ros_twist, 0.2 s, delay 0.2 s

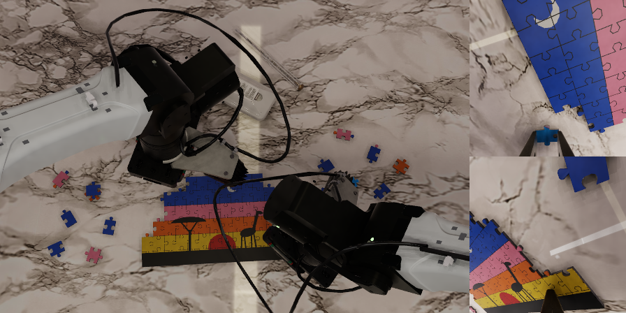R 163 -79 17, 19 36 -91, -56 -72 -40, 0. L 268 77 14, -3 1 -100, -96 29 3, 18. Camera -2 -4 859, 32 -1 -95, 2 -100 2

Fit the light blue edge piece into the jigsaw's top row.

right_twist: {linear: {x: 0.000, y: 0.000, z: 0.000}, angular: {x: 0.00, y: 0.00, z: 0.00}}
right_gripper: {position: 0.000}
left_twist: {linear: {x: -0.022, y: -0.007, z: 0.105}, angular: {x: 0.00, y: 0.00, z: 0.16}}
left_gripper: {position: 0.016}
